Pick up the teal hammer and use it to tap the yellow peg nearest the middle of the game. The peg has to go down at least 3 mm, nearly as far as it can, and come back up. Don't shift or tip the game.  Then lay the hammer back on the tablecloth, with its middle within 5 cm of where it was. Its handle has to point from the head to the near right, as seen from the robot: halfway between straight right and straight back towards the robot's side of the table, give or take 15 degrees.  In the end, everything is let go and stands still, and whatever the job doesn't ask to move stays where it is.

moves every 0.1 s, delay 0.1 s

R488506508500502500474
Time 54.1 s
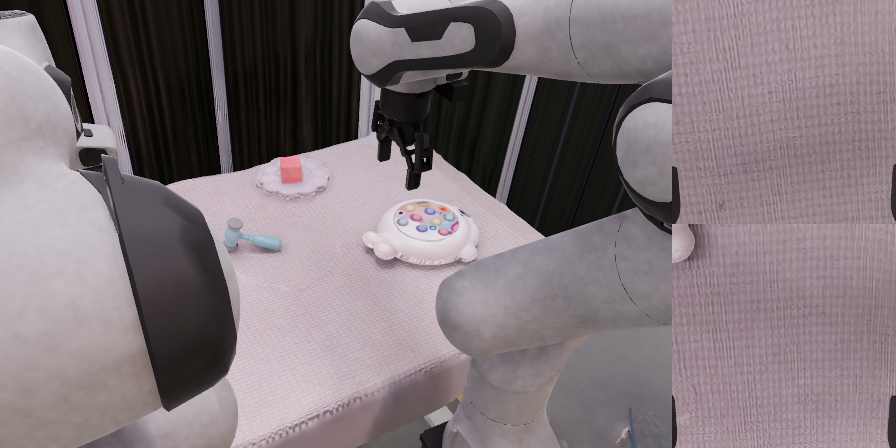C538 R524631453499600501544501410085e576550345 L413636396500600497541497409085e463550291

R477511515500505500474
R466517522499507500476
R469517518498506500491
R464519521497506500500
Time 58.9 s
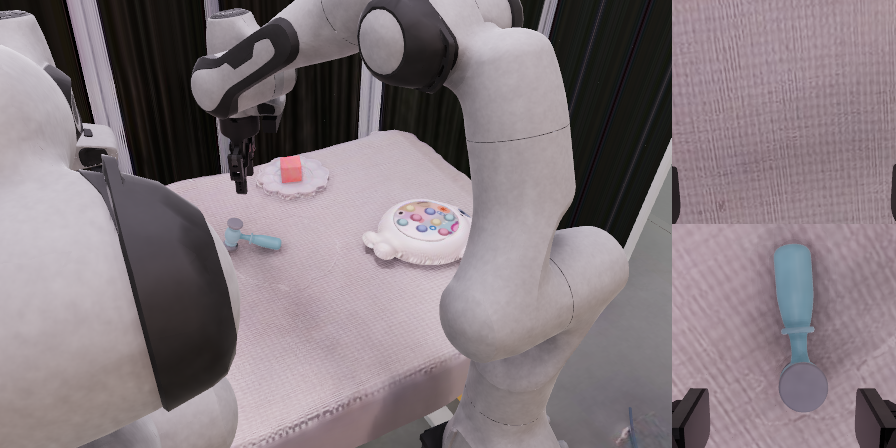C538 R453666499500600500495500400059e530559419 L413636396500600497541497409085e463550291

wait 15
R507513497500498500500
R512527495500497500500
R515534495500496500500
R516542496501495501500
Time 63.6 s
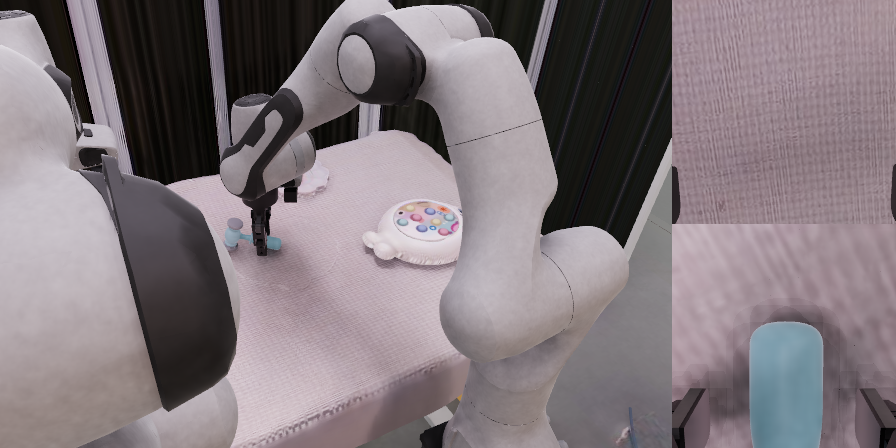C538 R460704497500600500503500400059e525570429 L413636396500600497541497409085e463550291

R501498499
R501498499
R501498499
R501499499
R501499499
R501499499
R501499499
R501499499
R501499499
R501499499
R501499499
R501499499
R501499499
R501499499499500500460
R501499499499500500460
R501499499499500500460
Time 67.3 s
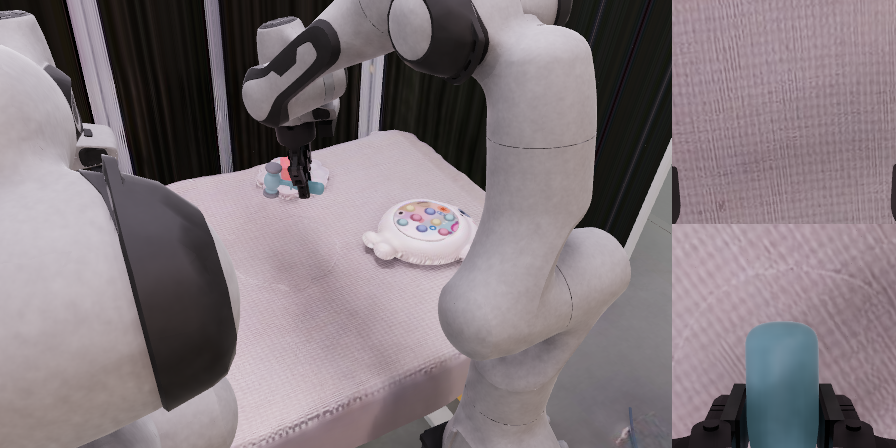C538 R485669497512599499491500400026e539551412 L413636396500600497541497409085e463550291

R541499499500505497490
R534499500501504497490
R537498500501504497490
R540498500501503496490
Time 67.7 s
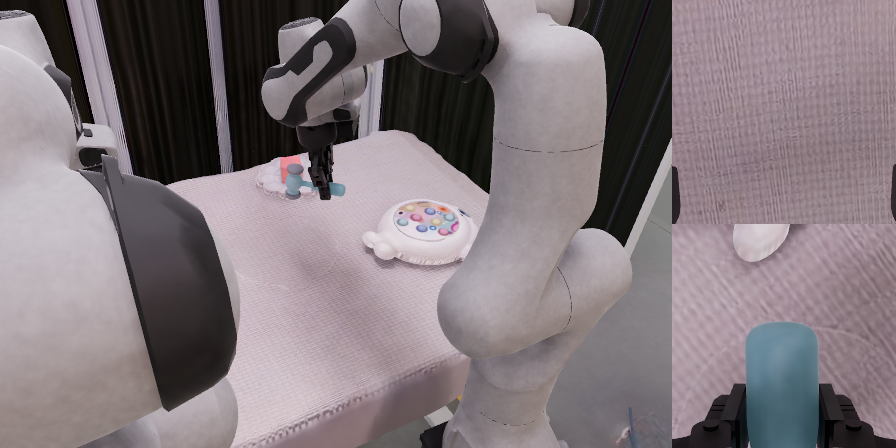C538 R496669497514599497485499401026e542550410 L413636396500600497541497409085e463550291

R544498501501503496490
R536498501501502496490
R537498502501503496490
R539498501501503496490
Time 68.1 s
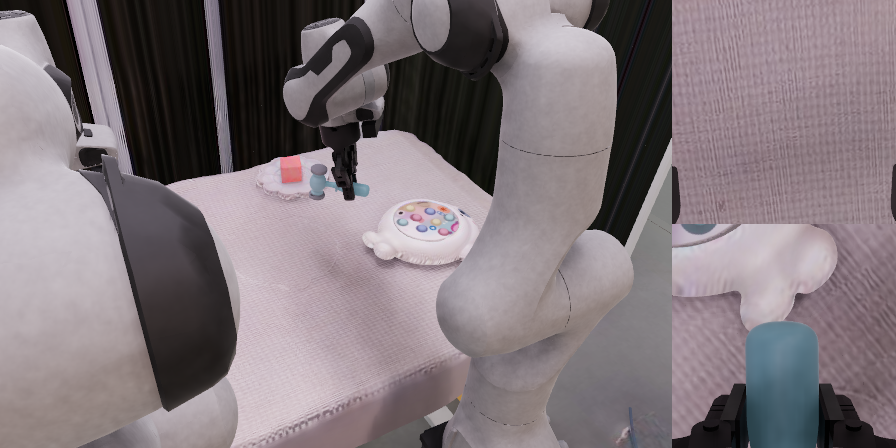C538 R508669497518598496481499402026e545548407 L413636396500600497541497409085e463550291

R542498502501503496490
R536498502501502496490
R532497502501502497490
R527497502501502497490
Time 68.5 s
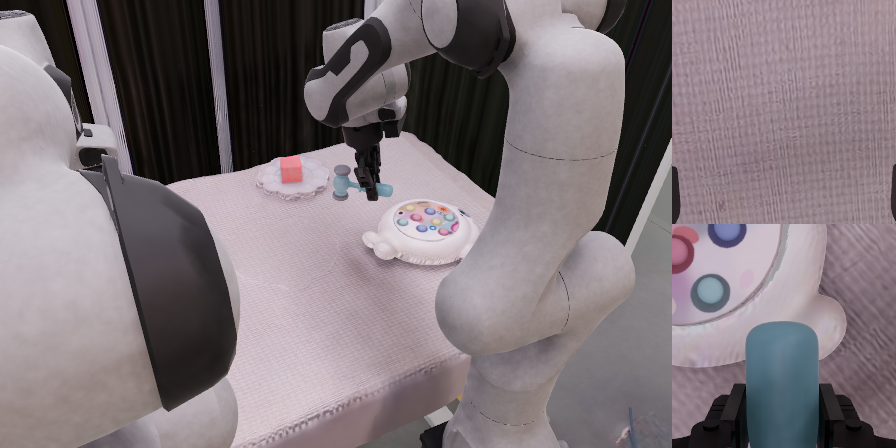C538 R520669497521598494477499403026e548547406 L413636396500600497541497409085e463550291

R524497502501501497490
R521498502501501497490
R517498502
R514498503
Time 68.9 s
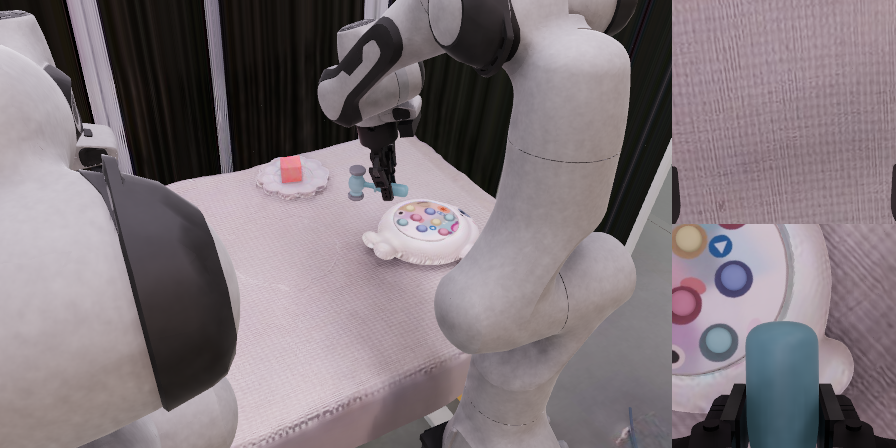C538 R527669496523597493475499403026e550546405 L413636396500600497541497409085e463550291

R512498503
R511498503502500498490
R511498504
R511498504
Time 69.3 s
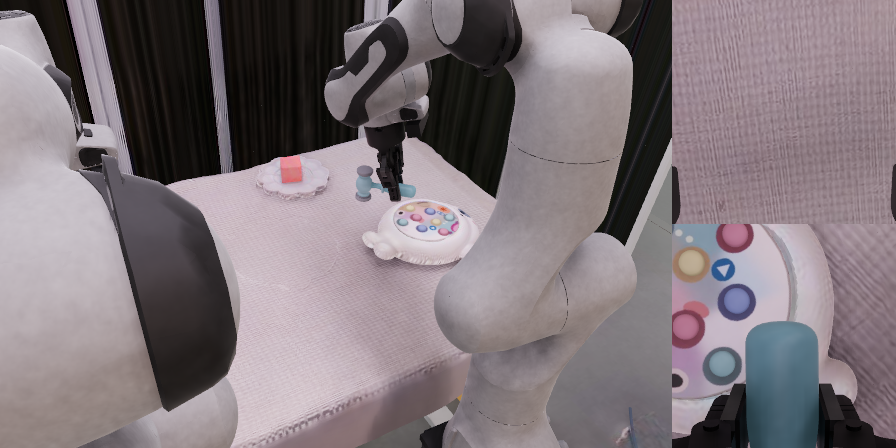C538 R531669496523597493474499403026e550546404 L413636396500600497541497409085e463550291

R509498504
R506498504
R503498504
R501498505
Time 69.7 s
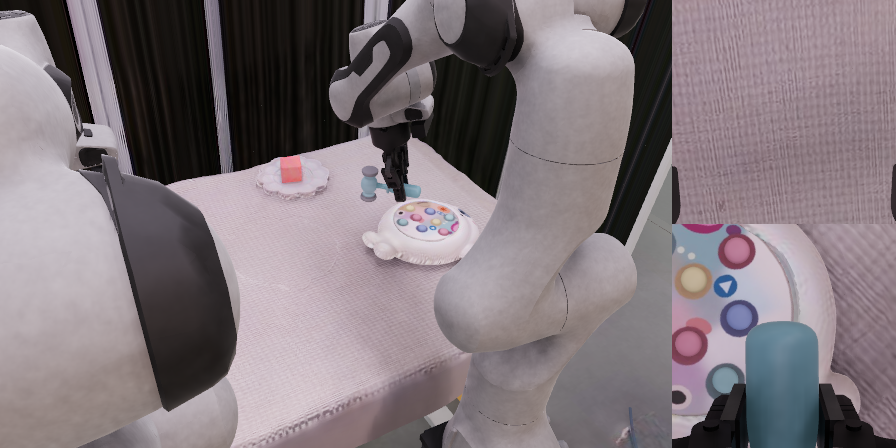C538 R533669496524597492473499404026e551546404 L413636396500600497541497409085e463550291

R501498505
R500498504
R500499504
R499500503
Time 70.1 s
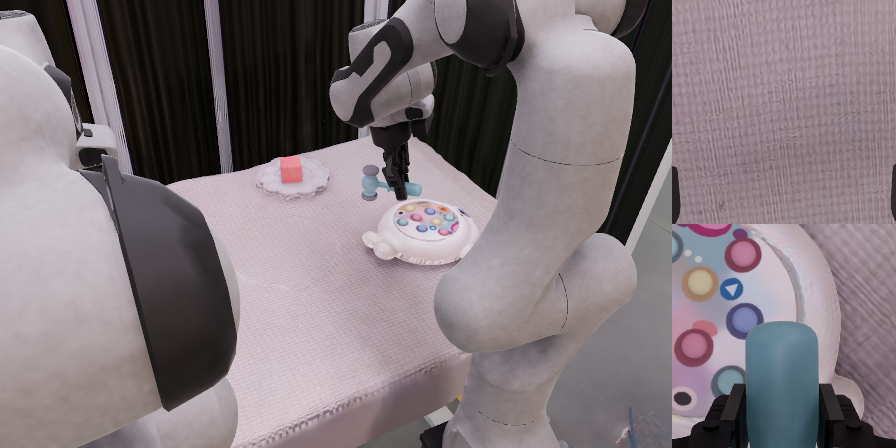C538 R533668497525597494474500403026e551546404 L413636396500600497541497409085e463550291

hold
hold
hold
hold
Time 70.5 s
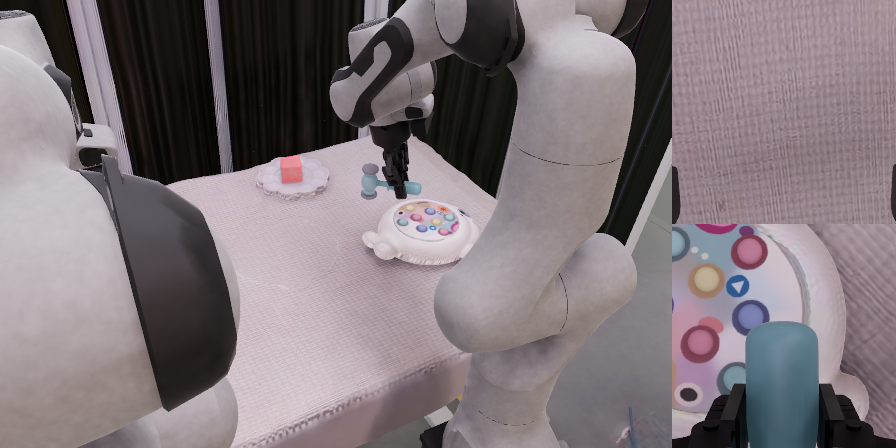C538 R533668497525597495475501403026e551546404 L413636396500600497541497409085e463550291

R515501501
R530502503
R542502505
R549501505
R550500504
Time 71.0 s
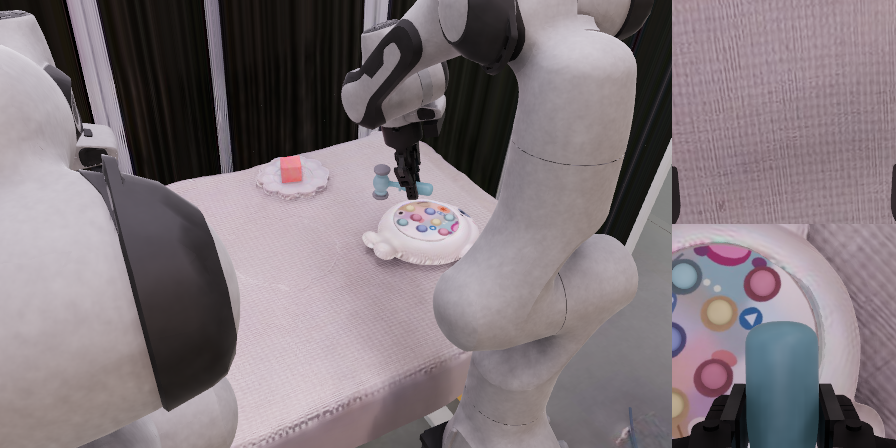C538 R541669498525597495474501404026e553546404 L413636396500600497541497409085e463550291

R547499503
R544502503
R543506503
R542509503500499501490
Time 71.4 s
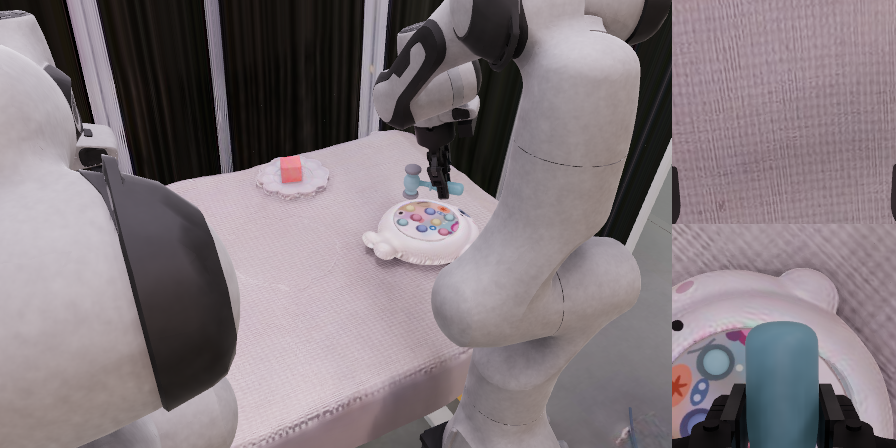C538 R556670500525597495473502404026e556545404 L413636396500600497541497409085e463550291

R536519503
R528526503
R520531504
R515532505
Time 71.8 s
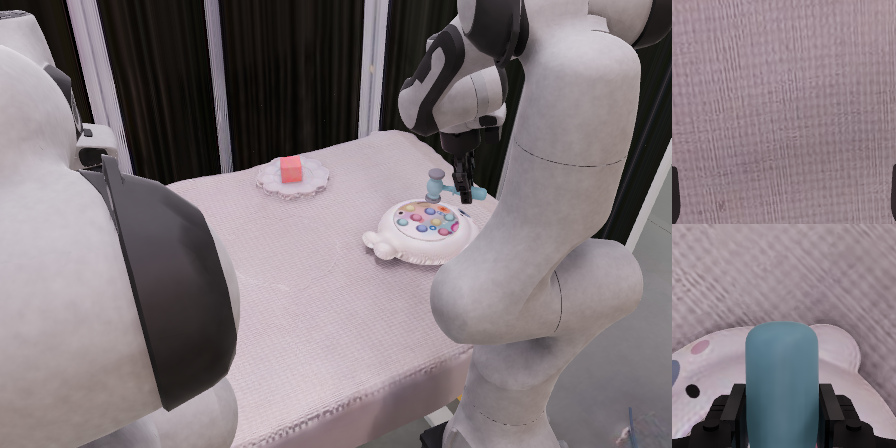C538 R568673500524597496473502404026e558545405 L413636396500600497541497409085e463550291

R510526506
R506524507
R504521507498499499490
R502519507
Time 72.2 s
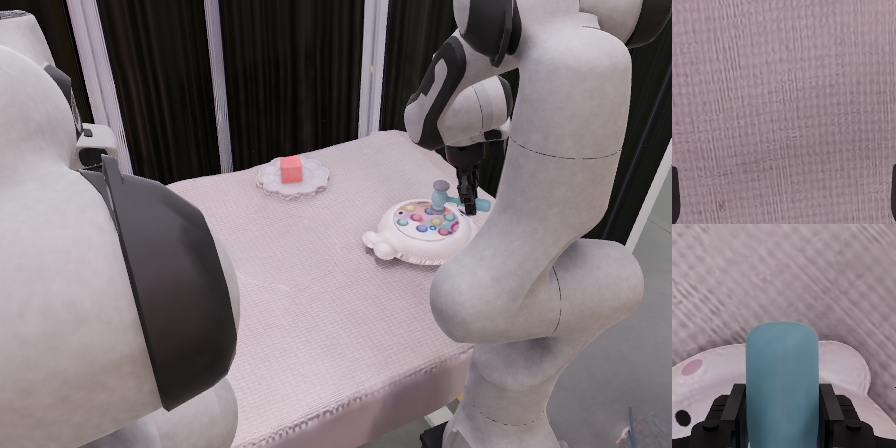C538 R570679500524597495473502404026e558547409 L413636396500600497541497409085e463550291

R502518507498499498490
R502517507498499497490
R502517508498500497490
R501517508499501497490
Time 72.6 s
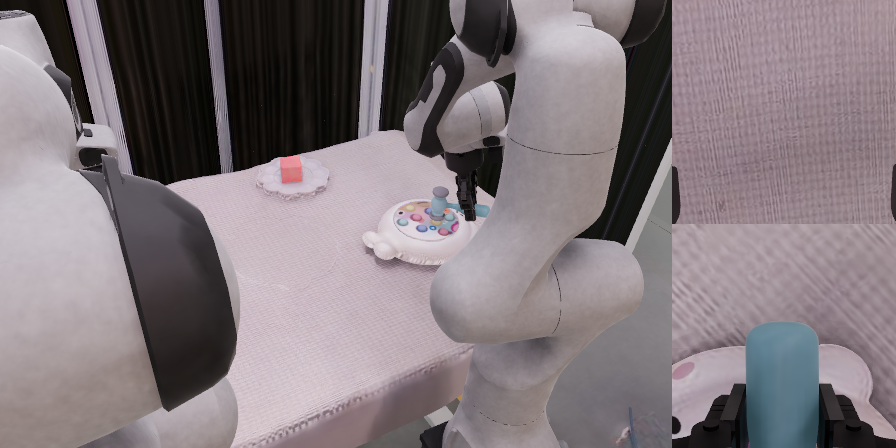C538 R570683499524597495475501403026e557548411 L413636396500600497541497409085e463550291

R501516509499501497490
R500513509
R500510509
R500507510
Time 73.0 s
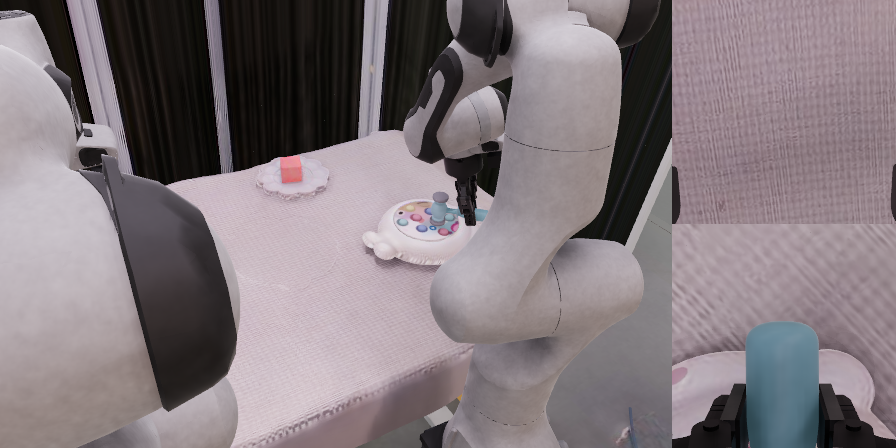C538 R571685499525597494475501403026e557549413 L413636396500600497541497409085e463550291

R500506510
R500506510
R500506508
R500506506
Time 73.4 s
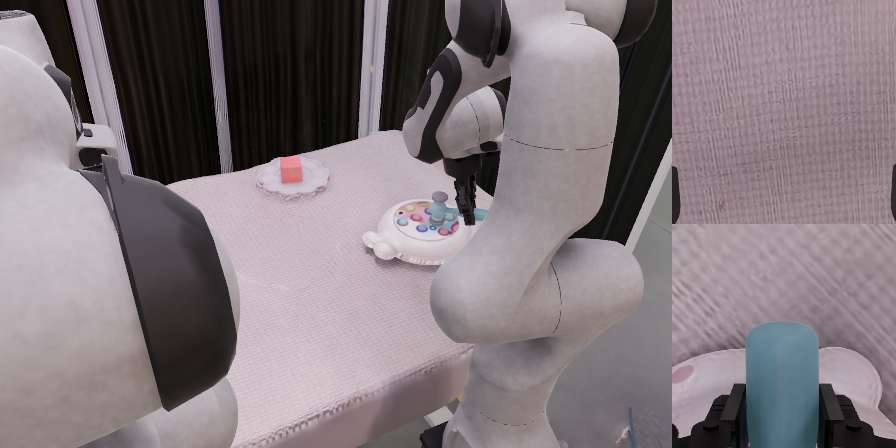C538 R570686500526596494475501403026e556549414 L413636396500600497541497409085e463550291

R501504503
R501501500
R500500500500500500490
R500500500
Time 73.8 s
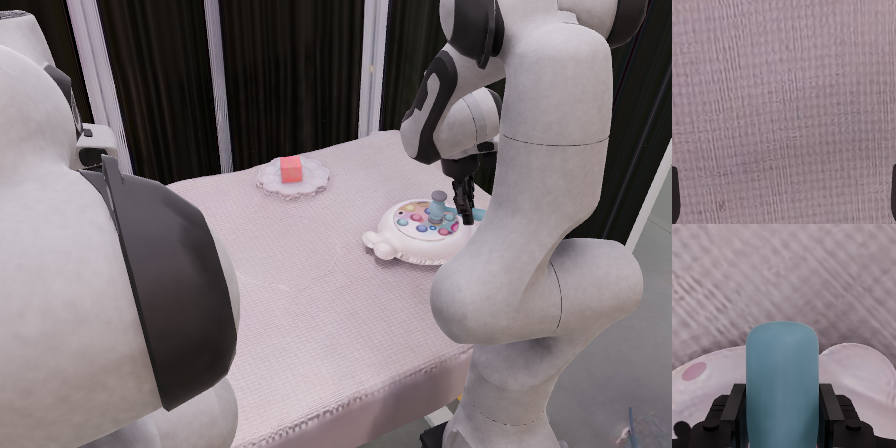C538 R570687502527596494474501403026e556551416 L413636396500600497541497409085e463550291

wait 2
R493478499
R486456499
R473452497501500502490
R460453494501500504490
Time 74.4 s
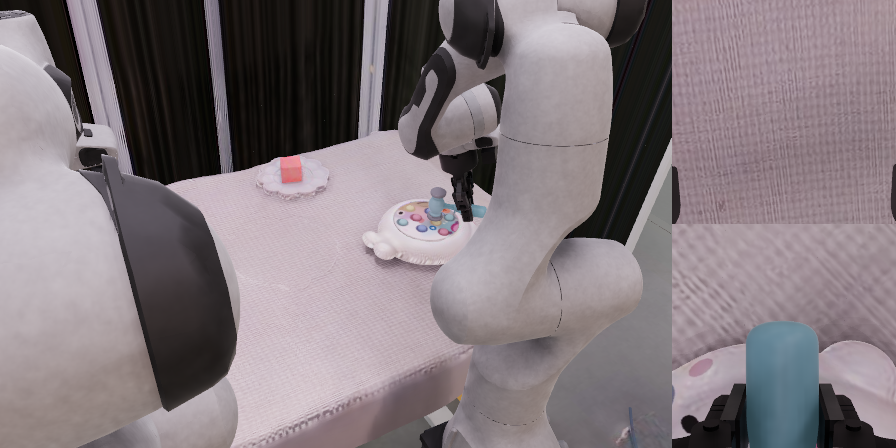C538 R569684503528596493474501403026e555550415 L413636396500600497541497409085e463550291

R451461489501500505490
R460474487501501506490
R458484486500501506490
R457490486500502507490
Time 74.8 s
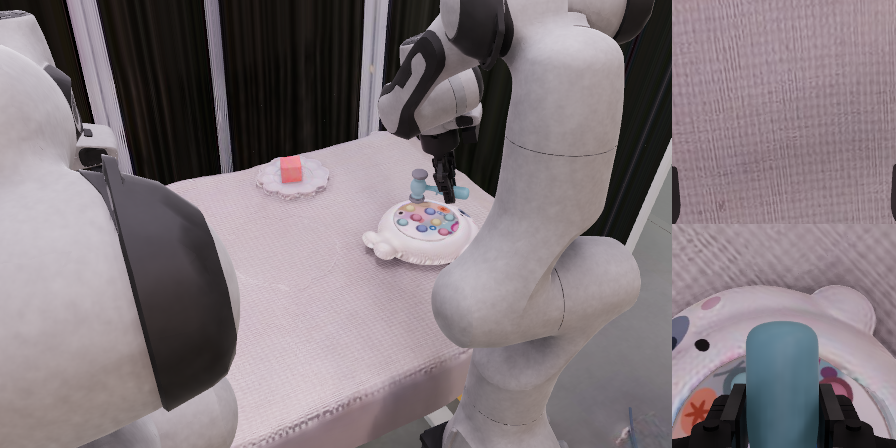C538 R558675504528596496476503403026e554548410 L413636396500600497541497409085e463550291

R451492486500502507490
R459492487500501506490
R457491487499501506490
R455491488499501507490
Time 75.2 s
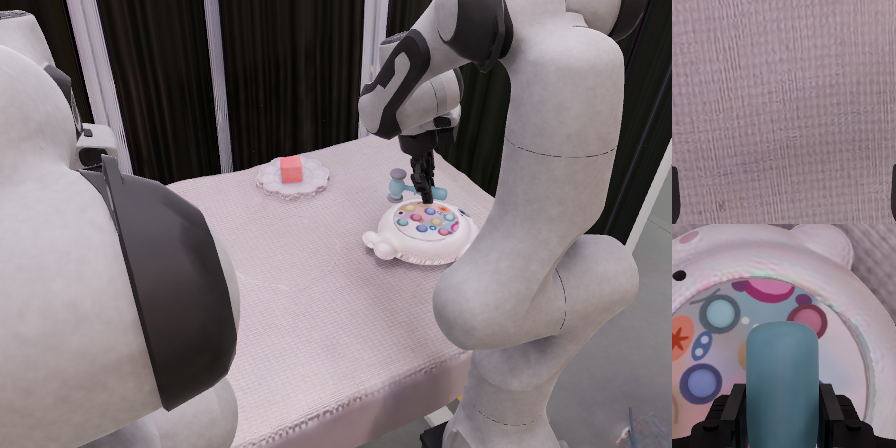C538 R546675503526597497476503403026e552547409 L413636396500600497541497409085e463550291

R451491489499502507490
R459491490499502506490
R458492490499502506490
R456493491499501506490
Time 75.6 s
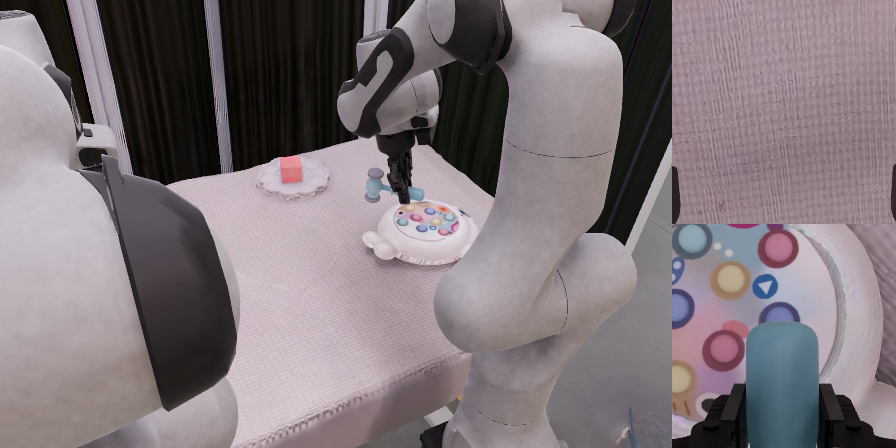C538 R534674501523597497475503403026e550547408 L413636396500600497541497409085e463550291

R451495491499501506490
R459496492499501506490
R457497492499502506490
R455498493498502506490
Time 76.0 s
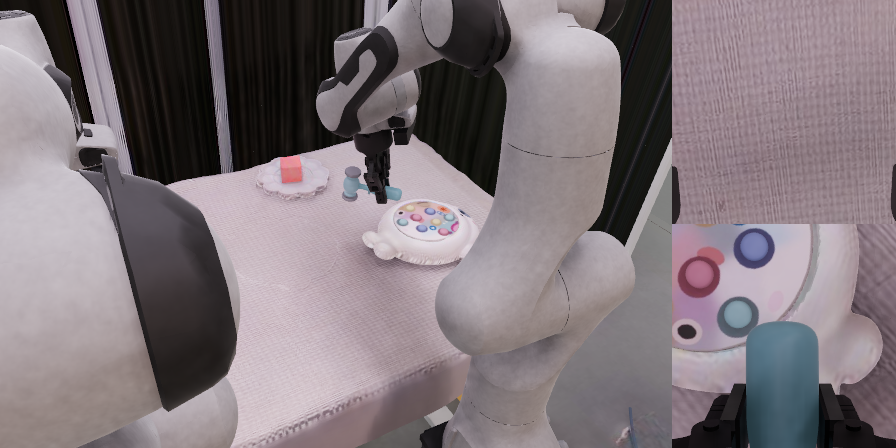C538 R522673500520598498476503403026e548548408 L413636396500600497541497409085e463550291

R451498493498502506490
R459497494498501505490
R457497494498501505490
R455497494498501506490
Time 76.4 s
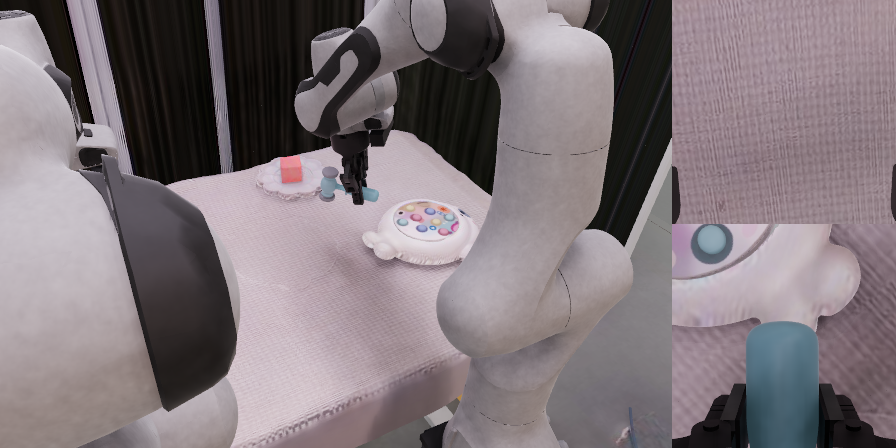C538 R511673499518598499475503403026e545549409 L413636396500600497541497409085e463550291

R450497493498502506490
R459497494498502505490
R457497493498501505490
R455497493498501506490
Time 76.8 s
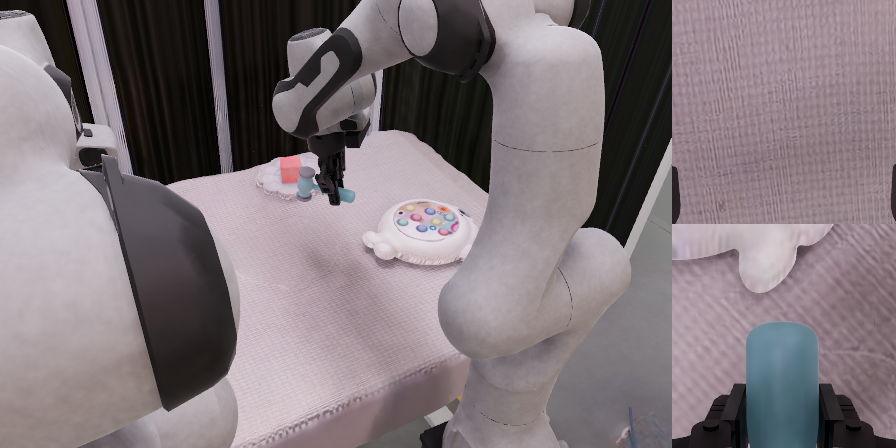C538 R499673498516599500475504403026e541550411 L413636396500600497541497409085e463550291

R451496493498501506490
R459496494497501506490
R458497494497501505490
R456499494497502506490
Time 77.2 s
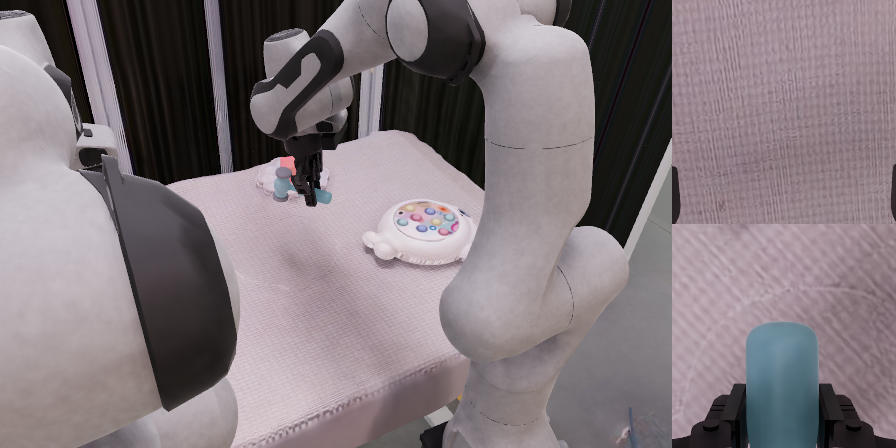C538 R487673497513599500475504403026e538552412 L413636396500600497541497409085e463550291

R451500494498502506490
R459500494498501505490
R459507494498501505490
R459513494497501506490
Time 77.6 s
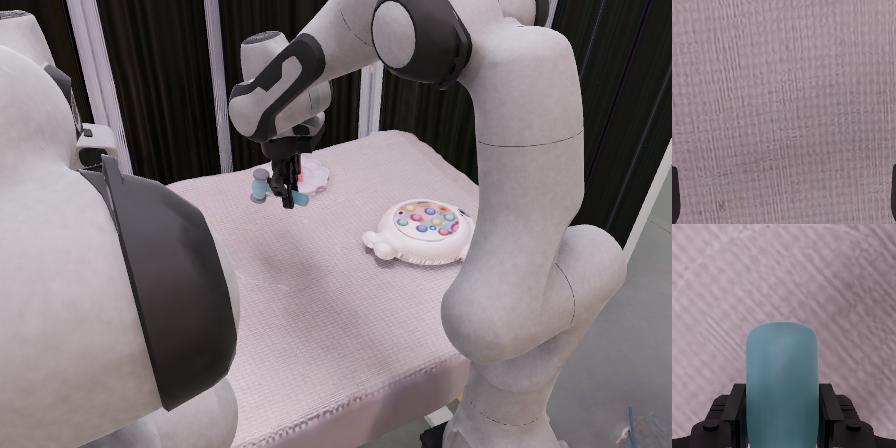C538 R475675496511599501475504403026e533555415 L413636396500600497541497409085e463550291

R457519495498501506490
R464515497498501506490
R471523498498501506490
R478530499498501506490
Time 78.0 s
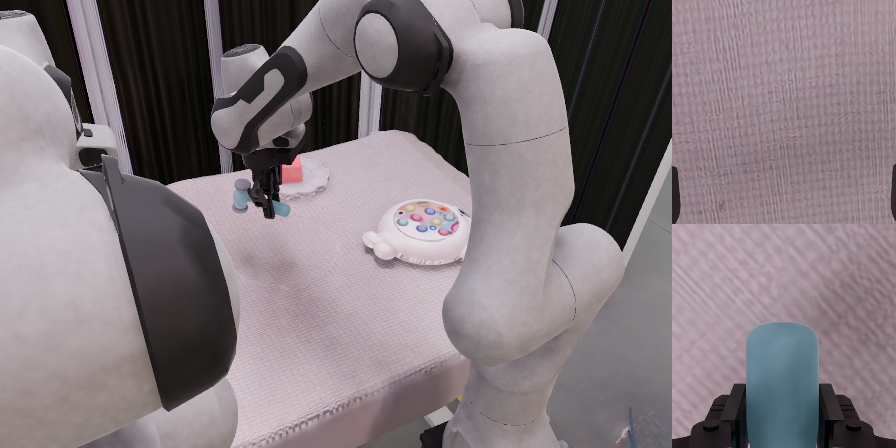C538 R466681495510599500475503403026e529559418 L413636396500600497541497409085e463550291

R482535499499502507490
R485529499499502506490
R488525499499502506490
R490520499499501505490
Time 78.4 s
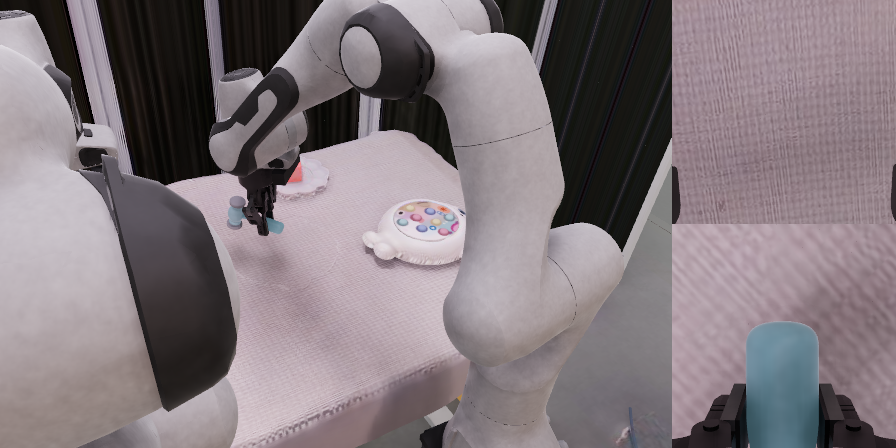C538 R463692495508600500475502403026e525564422 L413636396500600497541497409085e463550291

R491515500499501505490
R492512500499501504490
R492509500499501504490
R492506501499501504490
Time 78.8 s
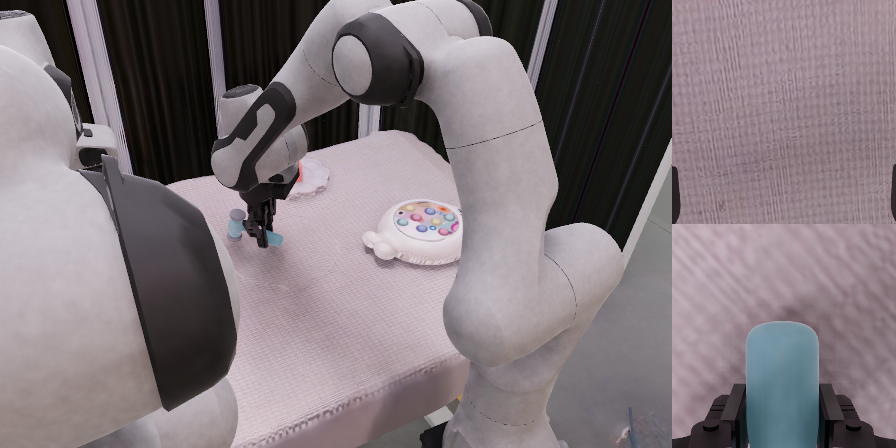C538 R462700494508600499475501403026e523567425 L413636396500600497541497409085e463550291

R492504501500501504490
R493503501500501504490
R493502501500501504490
R494503501500501504490
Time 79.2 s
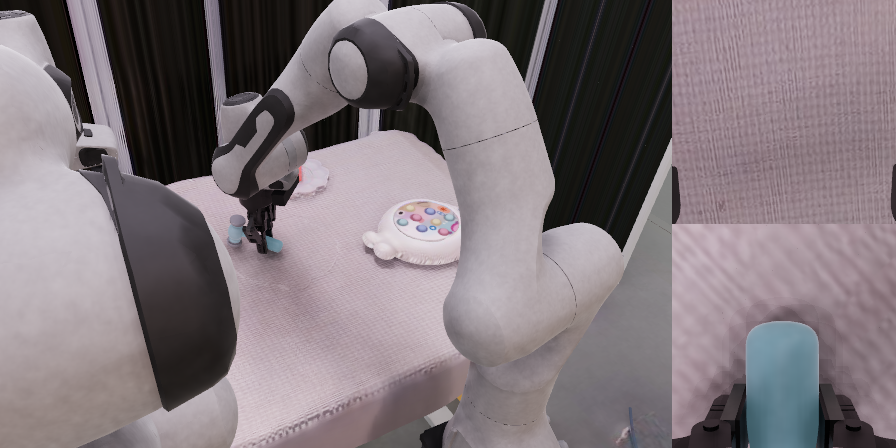C538 R462703494507600499475501403026e522569426 L413636396500600497541497409085e463550291

R494500502500502504490
R494499502500502504490
R494499501500501503490
R495499501500501503490
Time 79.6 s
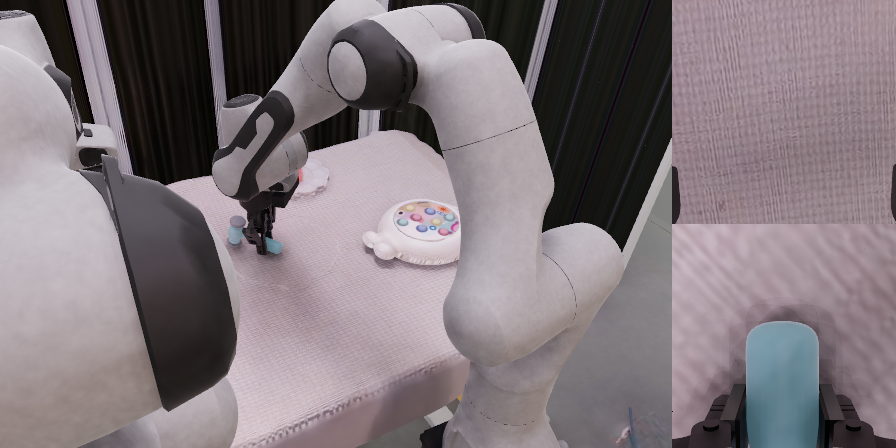C538 R462704494507600499475501403026e521570427 L413636396500600497541497409085e463550291

R495499501500501503490
R495499501500501503490
R495499501499501503490
R496498500
R498498500
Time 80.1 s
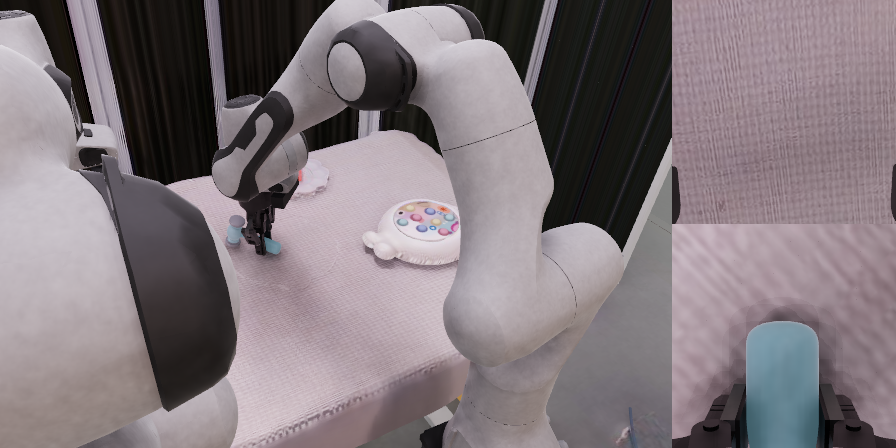C538 R461704495505600499473501404026e521570427 L413636396500600497541497409085e463550291

R499498500
R499498500
R500498500
hold
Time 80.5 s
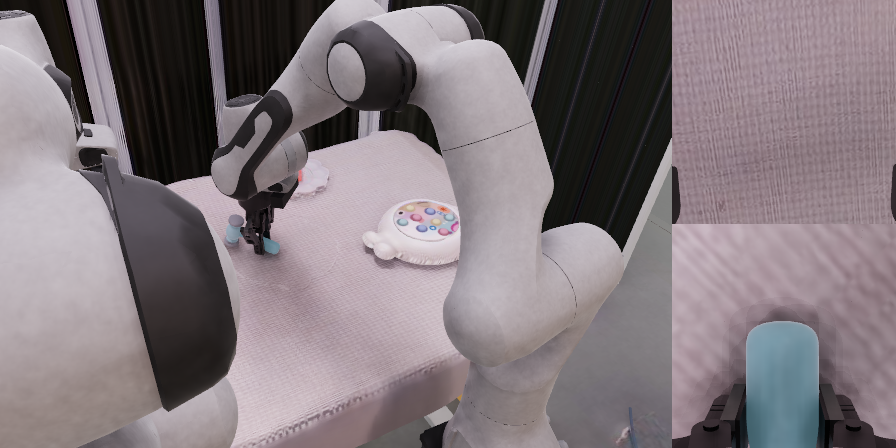C538 R460704495504600499473500404026e521570427 L413636396500600497541497409085e463550291

hold
hold
hold
hold
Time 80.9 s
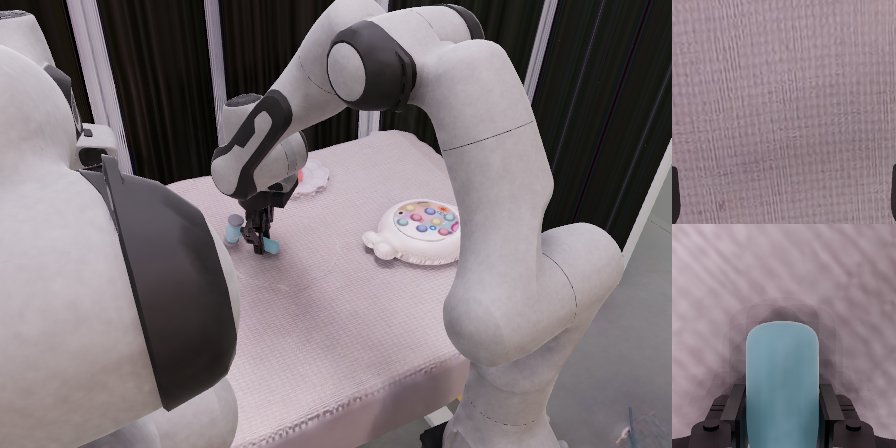C538 R460704495504600499474500403026e521570427 L413636396500600497541497409085e463550291

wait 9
R500499499500500500533
R500499499500500500533
R500499499500500500533
R500499499500500500525
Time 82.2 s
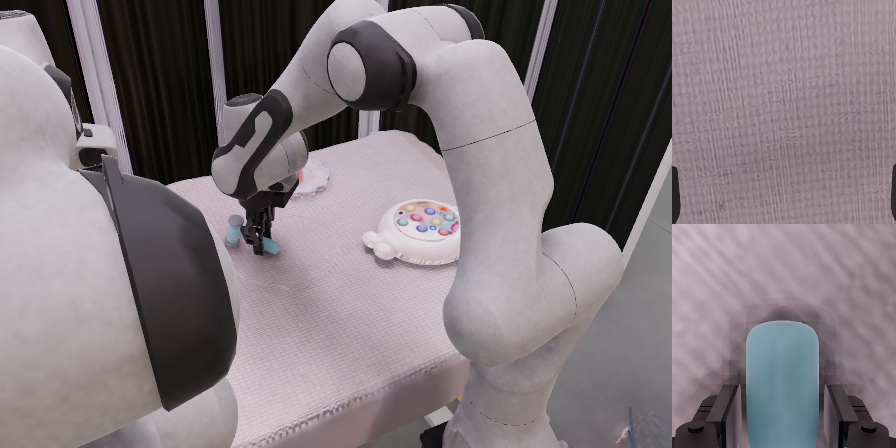C538 R460704495504600499474500403041e521570427 L413636396500600497541497409085e463550291

R500499499500500500513
hold
hold
hold
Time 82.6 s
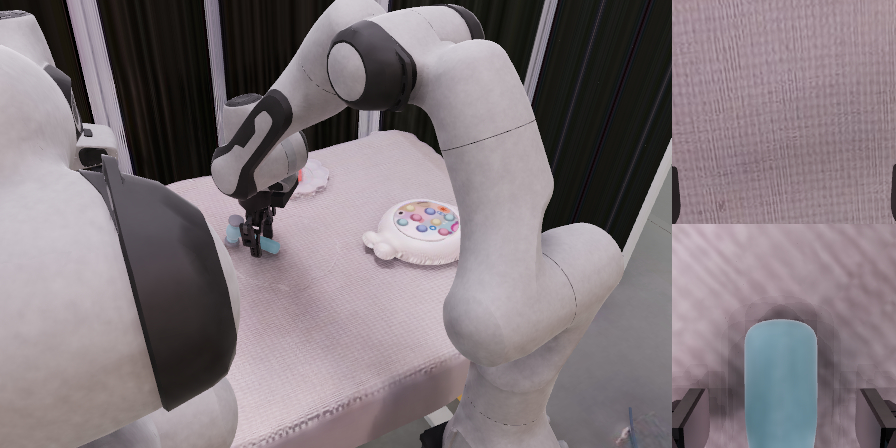C538 R460704495504600499474500403060e522570427 L413636396500600497541497409085e463550291

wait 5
R501476499
R500453499
R497432500
R493419501
R487417502
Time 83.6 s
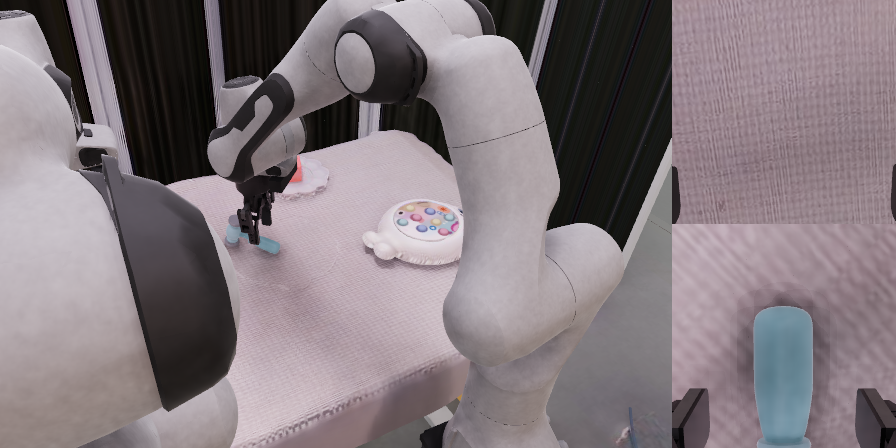C538 R459692495505600499474500404060e524565423 L413636396500600497541497409085e463550291

R482421504
R485450503
R489477503
R494499503
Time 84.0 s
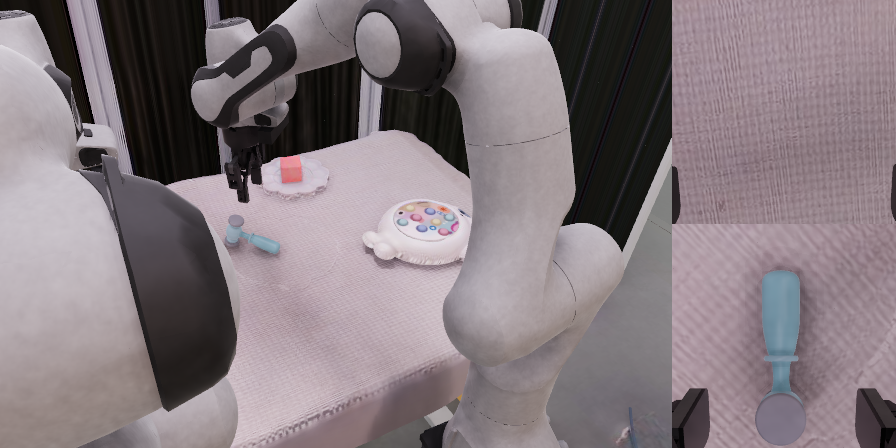C538 R456668495504600499474500403060e529558416 L413636396500600497541497409085e463550291

R497509502
R497510503
R497510503
R496508503
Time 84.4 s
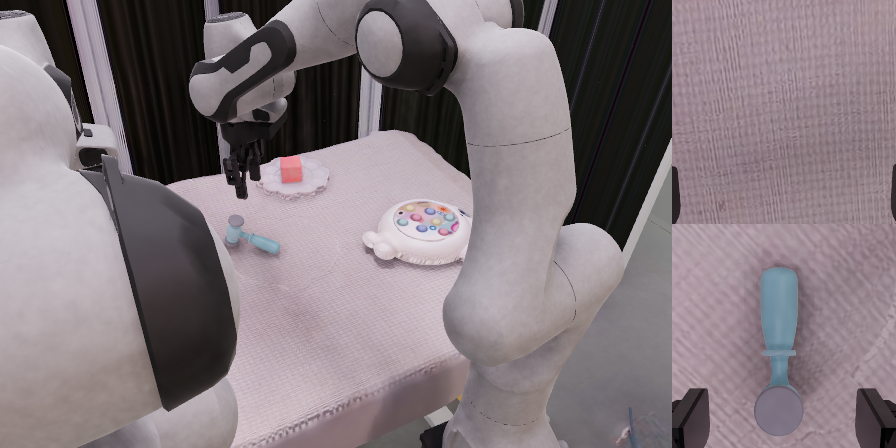C538 R456667495504600499474500403060e529557416 L413636396500600497541497409085e463550291

R496505504
R496502505
R497499505
R498498503
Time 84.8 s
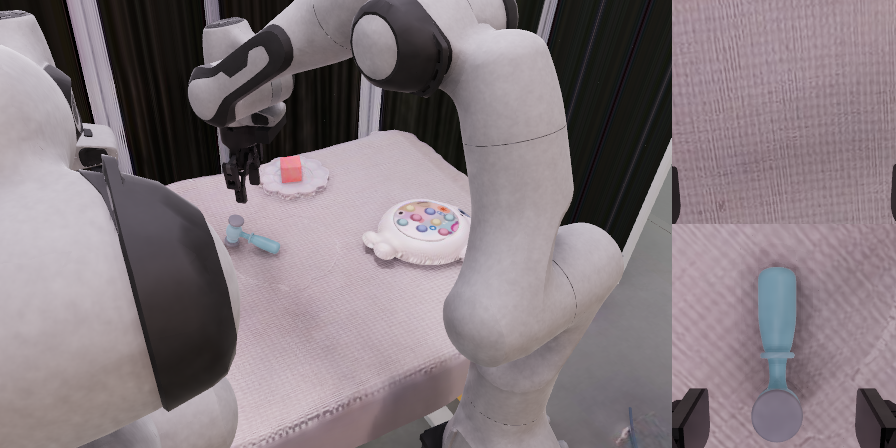C538 R455669496504600498474499403060e528559417 L413636396500600497541497409085e463550291

R499498501
hold
hold
hold
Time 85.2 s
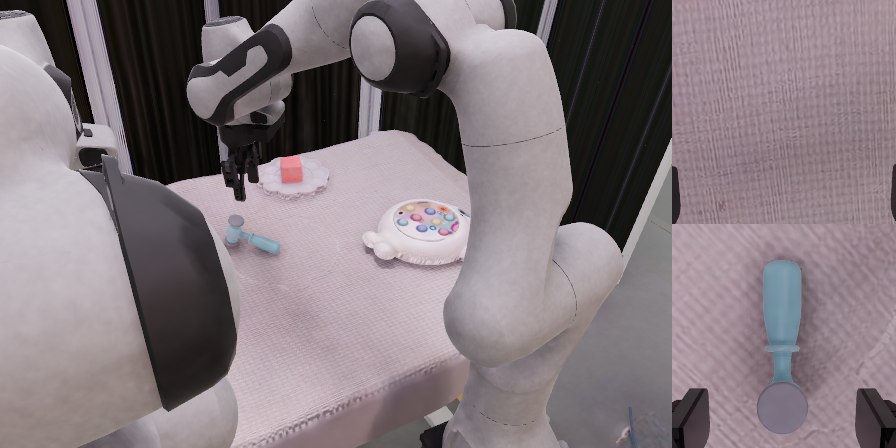C538 R454669496504600499474500403060e527559417 L413636396500600497541497409085e463550291

hold
hold
hold
hold
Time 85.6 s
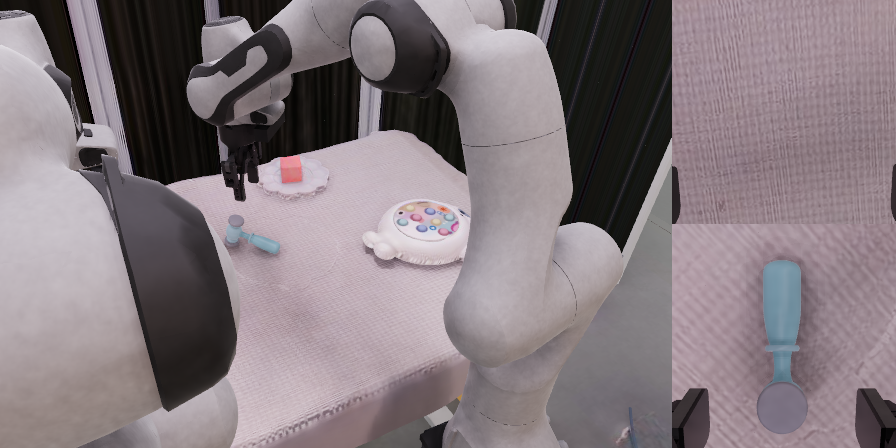C538 R454669496504600499474500403060e527559417 L413636396500600497541497409085e463550291

hold
hold
hold
hold
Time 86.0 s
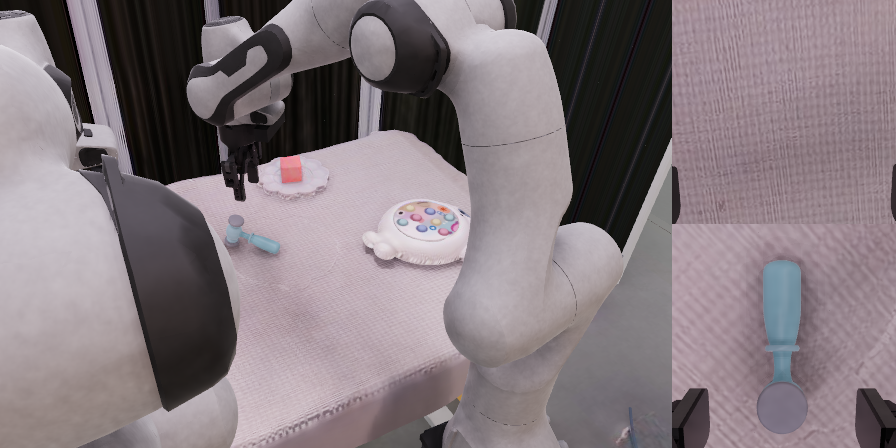C538 R454669496504600499474500403060e527559417 L413636396500600497541497409085e463550291

hold
hold
hold
hold
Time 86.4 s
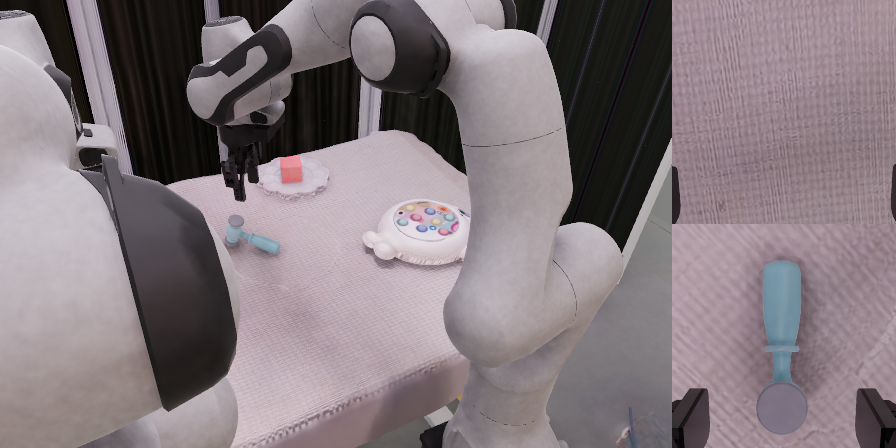C538 R454669496504600499474500403060e527559417 L413636396500600497541497409085e463550291

done
